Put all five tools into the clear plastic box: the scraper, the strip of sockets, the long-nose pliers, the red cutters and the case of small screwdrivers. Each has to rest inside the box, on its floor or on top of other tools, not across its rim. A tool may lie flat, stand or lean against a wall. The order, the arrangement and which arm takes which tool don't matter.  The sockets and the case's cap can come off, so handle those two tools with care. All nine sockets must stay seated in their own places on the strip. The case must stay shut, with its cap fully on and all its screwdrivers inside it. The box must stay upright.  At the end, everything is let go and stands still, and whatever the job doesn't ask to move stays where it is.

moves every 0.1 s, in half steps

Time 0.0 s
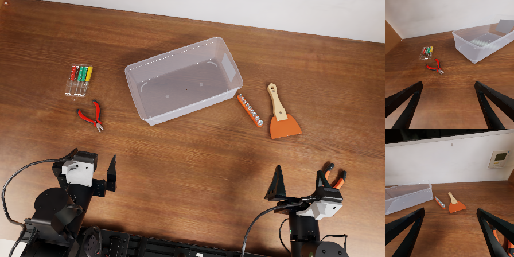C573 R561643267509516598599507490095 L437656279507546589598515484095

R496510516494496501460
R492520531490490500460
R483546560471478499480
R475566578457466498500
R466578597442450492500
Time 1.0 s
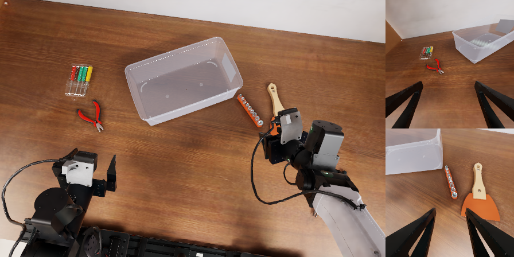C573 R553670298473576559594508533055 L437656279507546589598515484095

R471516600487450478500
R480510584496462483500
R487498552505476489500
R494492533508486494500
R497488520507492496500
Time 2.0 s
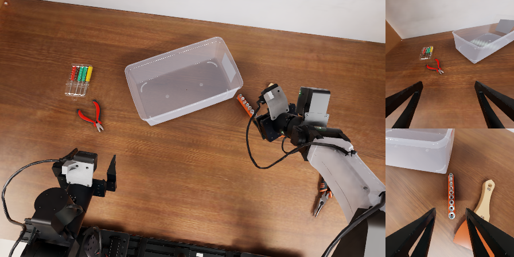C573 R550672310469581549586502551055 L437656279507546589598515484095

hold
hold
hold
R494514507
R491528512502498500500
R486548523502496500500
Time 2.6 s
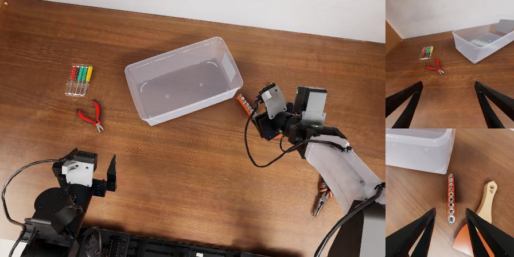C573 R549675312468581550585501552055 L437656279507546589598515484095

R483562527
R484558523
R487546518
R494524517
R498512518
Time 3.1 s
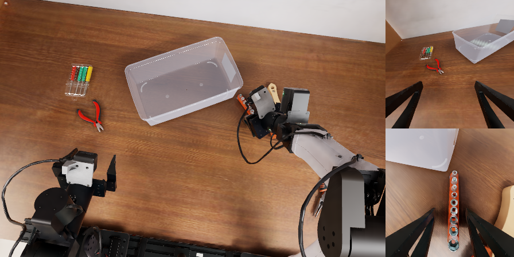C573 R546685315467581548583502555055 L437656279507546589598515484095

R501504513
R504502509
R503502505
R505502505
R505502505
R503502503
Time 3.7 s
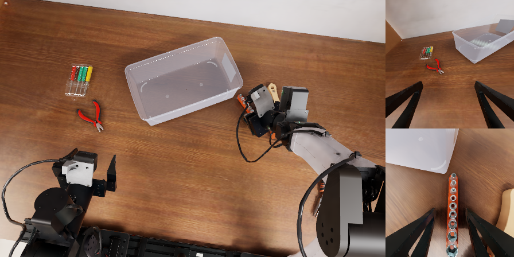C573 R546686317467581549583501555055 L437656279507546589598515484095

R503502503
hold
hold
hold
hold
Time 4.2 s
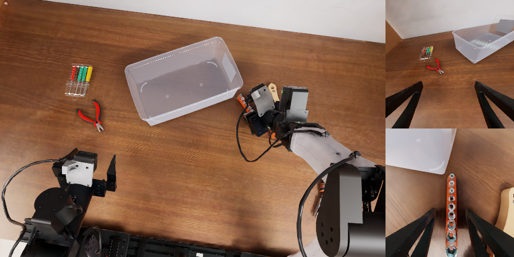C573 R546686317467581549584502553055 L437656279507546589598515484095

R502502499500498500493
R500502498498498500493
R502502499500498500486
R502500499500498500486
R503502497498498500486
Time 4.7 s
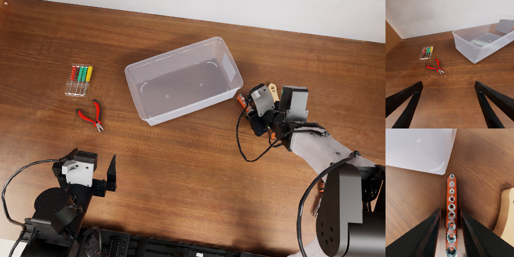C573 R546686317467580549584502554034 L437656279507546589598515484095

R502502499498500500486
R500500498500500500486
R500502498500500500486
R500502498500500500488
R500502498500500500490
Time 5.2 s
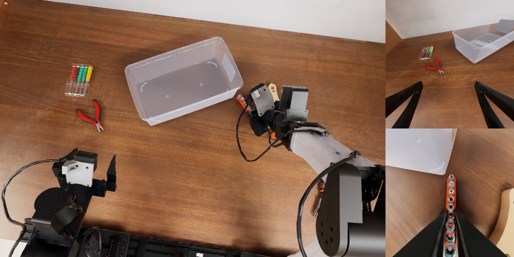C573 R546686317467581549584502554017 L437656279507546589598515484095

R500502498500498500494
R500502498500498500494
R499502498500498500494
hold
hold
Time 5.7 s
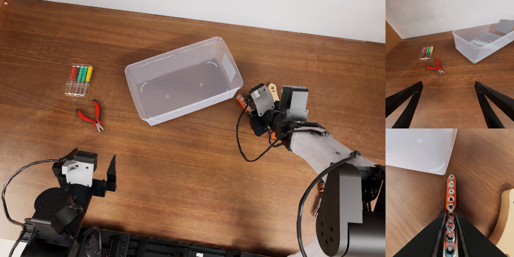C573 R546686317467580549584502554017 L437656279507546589598515484095

hold
R503484503 L495502513498500500500
R508466508 L488506526496500499500
R517426508500510502490 L478514546488500499500
R525390508503522505490 L477524560482502500500
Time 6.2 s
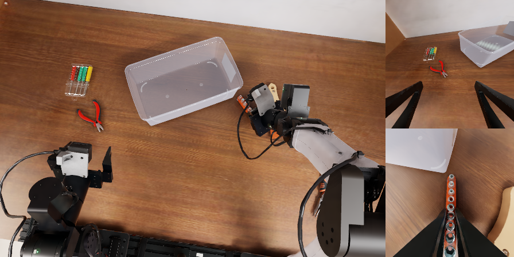C573 R546684315467584544584505554017 L433657285503548588598514489095

R528344513511542507490 L473530576474504498500
R528304529520560509490 L468518589474504498500
R510310544524564512490 L462494606478504497500
R495340546521562513490 L459482618482502498500
R456386553517566516490 L456486621483500496500
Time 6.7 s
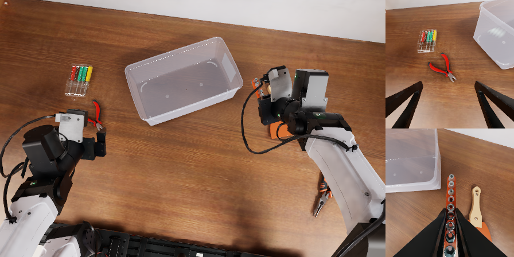C573 R548661318479581555596507527017 L425667302502570571599507490095

R433412562514576518490 L453482624484500496500
R410426583518590519490 L452488622483498496500
R403442600522604520490 L450492622480498497500
R405468602520610519490 L447492623482496498500
R412474600522614518490 L445492624484496498500
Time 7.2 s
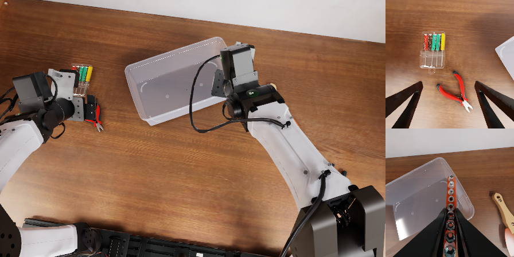C573 R522656333501578562598512483017 L415671324503584554600501492095

R427466597528604513490 L447492615488496499500
R438452594534592512490 L450492605492496500500
R461446577534574511490 L457490584496496501500
R474446564535558509490 L463490567
R494448542529540507490 L473488543
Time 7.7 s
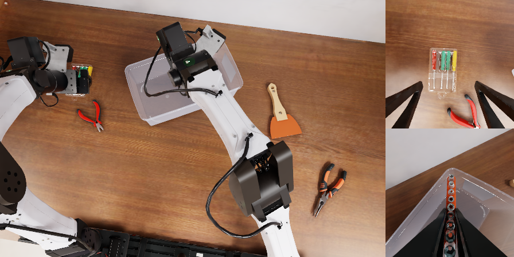C573 R507658347526575561583516446017 L409673339504588547600498495095

R504452526524526504490 L481488528
R510456511518518502490 L485486519
R508458508516514502490 L486486517
R506460508514512501490 L486486517
R506462508512510501490 L486488517
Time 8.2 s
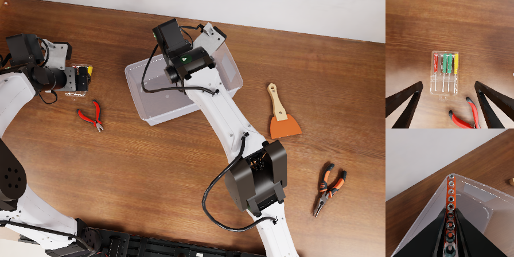C573 R508655349529572563578520441017 L408672341504588547600498495095

R503468505510508500490 L488490514
R501482502506504499490 L492496506
R500492498 L497498503
R499494498
R500496498
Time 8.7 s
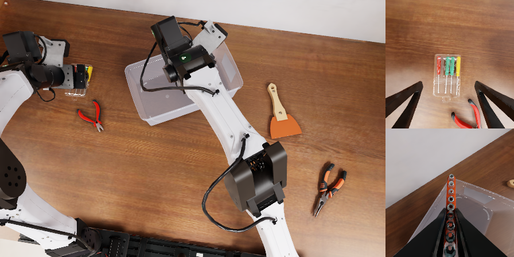C573 R508653350531569565577522440017 L407671342503587548600500495095

R500496500
R500496500
R500496500
R500496500
R500496500
R500496500
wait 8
R500520498498500500490 L499512504498502500500
R501542496494500499490 L499522506
R503580495487500495490 L497536514499506498500
R505606495481500493490 L495544519500508498500
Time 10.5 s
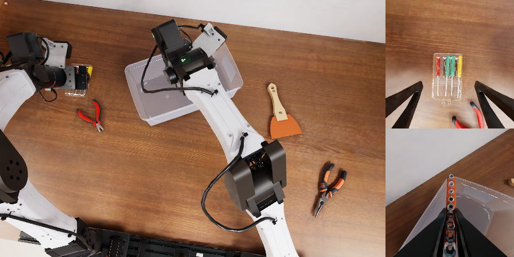C573 R508656350532570564577521439017 L406675343503589546600499494095

R505634497477500492490 L497546528502508499500
R503668497469500490490 L504546528502510499500
R501656496473500491490 L508536525503508497500
R500620498481500495490 L509528521505506497500
R499570504492500500490 L510514519505506497500
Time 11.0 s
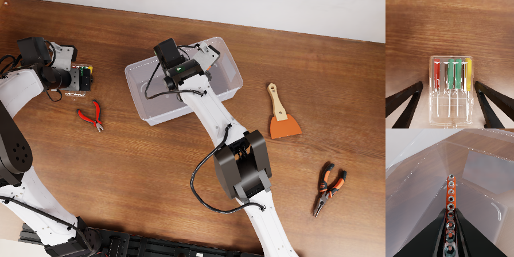C573 R508679348535577554578508438017 L405685347504589545600500492095

R500542508 L512508517505506497500
R502532509 L513502515505504497500
R503532505 L512500511505504497500
R506534501 L513500507503504497500
R506534501 L513502505503504497500
R506534501 L513500505503504497500
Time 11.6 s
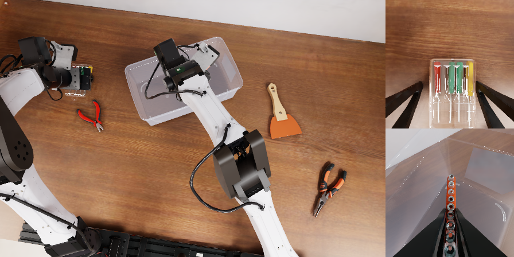C573 R507679349534576555578510438017 L404685348504589546600500492095

R506534501 L513500505503504497500
R506530501 L512502503
R506522501 L508502502
R503506503 L506502499
R501496504 L504502499
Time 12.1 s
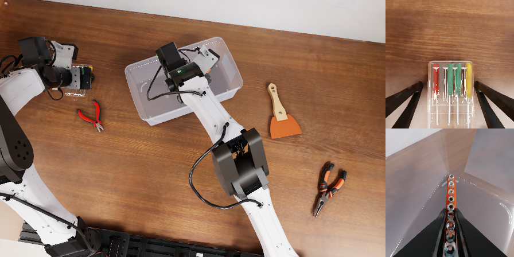C573 R508684349535577553578508438017 L405685349505588547600499491095

R499494504
hold
hold
hold
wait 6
R500500500500500498516 L500502498500500500494
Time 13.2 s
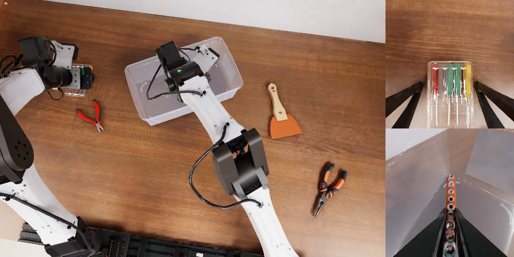C573 R508683349534577554578508438018 L405685349505588548600499491093

R500500498500500498516 L500502498500500500494
R500500498498500500512 L501502496498500500488
R500502498 L501504496498500500488
L501504496498500500488
R501510496 L501504496498500500488
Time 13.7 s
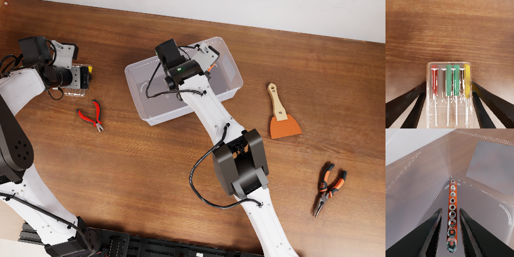C573 R508681350534577554578509438032 L405685349506588548600499491074

R501514494 L501502496498500500488
R501512494 L499502496498500500488
R501512494 L499502496498500500494
R501508496 L499502498498500500494
L499502498498500500494
